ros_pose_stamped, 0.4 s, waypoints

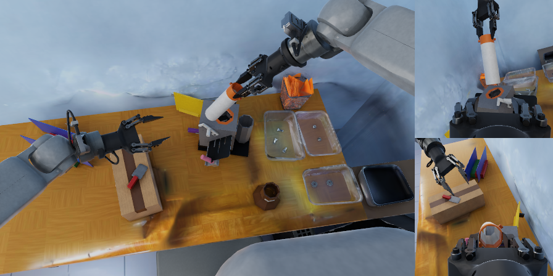R 545 -104 363, 7 62 -78, 97 -23 -9, 44. L 496 111 284, 33 -90 -28, -91 -23 -34, 61. Camera 103 34 990, 44 -6 -90, -13 -99 0
right_pose: {position: {x: 0.5454, y: -0.1038, z: 0.3625}, orientation: {x: -0.749, y: -0.574, z: -0.231, w: 0.238}}
right_gripper: {position: 0.0439}
left_pose: {position: {x: 0.4963, y: 0.1106, z: 0.2844}, orientation: {x: 0.563, y: -0.569, z: 0.544, w: 0.251}}
left_gripper: {position: 0.0613}

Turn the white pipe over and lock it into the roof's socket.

right_pose: {position: {x: 0.5166, y: -0.0386, z: 0.3444}, orientation: {x: -0.688, y: -0.538, z: -0.330, w: 0.358}}
right_gripper: {position: 0.0000}
left_pose: {position: {x: 0.4965, y: 0.1106, z: 0.2845}, orientation: {x: 0.563, y: -0.568, z: 0.545, w: 0.251}}
left_gripper: {position: 0.0621}
